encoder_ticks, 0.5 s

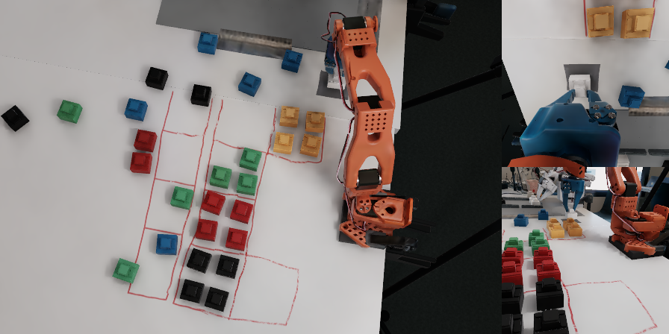R joints 75 36 -29 86 76, 68 -246 42, -1 -1 -100, 100 -3 -1, 15. Camera 150 212 896, 4 -29 -96, -99 -15 0
2907,2452,1717,3025,2911,15

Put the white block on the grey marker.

2919,2454,1726,3016,2923,0
